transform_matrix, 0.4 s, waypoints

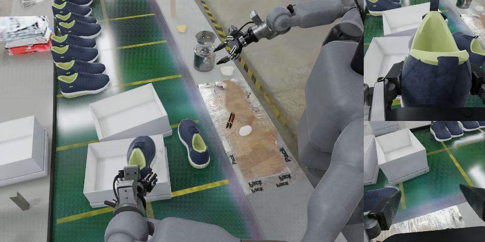R 422 -340 260, 77 20 -60, 26 -97 0, 88. L 596 265 245, 23 -84 -49, -96 -28 3, 67. Camera 367 700 1039, 13 -63 -76, -98 -20 0
right matrix: 0.580 0.256 0.774 0.422 0.157 -0.967 0.202 -0.340 0.800 0.005 -0.601 0.260; gripper: 0.088
left matrix: 0.161 -0.959 0.232 0.596 -0.463 -0.281 -0.841 0.265 0.872 0.028 -0.489 0.245; gripper: 0.067

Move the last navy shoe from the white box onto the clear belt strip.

left matrix: 0.089 -0.970 0.226 0.472 -0.320 -0.243 -0.916 0.269 0.943 0.009 -0.332 0.253; gripper: 0.025
